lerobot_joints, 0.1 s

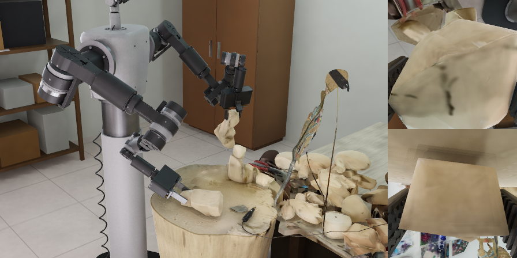R joints -31 93 -42 -106 0 105 -48, 376 -196 60, 85 7 -52, -6 100 3, 59. L joints -130 -80 144 -112 -54 136 -33, 417 301 237, -19 21 -96, -70 -71 -2, 61. Camera 948 -1675 914, -32 88 -34, 94 34 0
{"right_j1.pos": -30.5, "right_j2.pos": 92.7, "right_j3.pos": -42.4, "right_j4.pos": -106.3, "right_j5.pos": -0.1, "right_j6.pos": 104.9, "right_j7.pos": -48.0, "right_grip.pos": 73, "left_j1.pos": -129.7, "left_j2.pos": -79.7, "left_j3.pos": 144.4, "left_j4.pos": -111.8, "left_j5.pos": -53.7, "left_j6.pos": 135.9, "left_j7.pos": -32.7, "left_grip.pos": 76}

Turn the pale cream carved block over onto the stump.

{"right_j1.pos": -30.6, "right_j2.pos": 92.8, "right_j3.pos": -42.4, "right_j4.pos": -106.4, "right_j5.pos": -0.1, "right_j6.pos": 105.1, "right_j7.pos": -48.0, "right_grip.pos": 100, "left_j1.pos": -129.7, "left_j2.pos": -79.7, "left_j3.pos": 144.4, "left_j4.pos": -111.8, "left_j5.pos": -53.7, "left_j6.pos": 135.9, "left_j7.pos": -32.7, "left_grip.pos": 25}
